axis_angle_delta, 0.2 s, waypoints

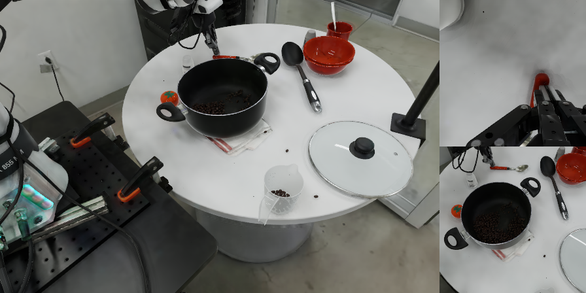R 709 212 27, 17 -19 -97, 74 67 0, 0. Camera 54 -478 589, 45 48 -75, 70 -71 -4

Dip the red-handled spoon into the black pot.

position: -0.9 0.5 1.9; rotation: -0.83 -0.56 0.00 2.0; gripper: 4.0
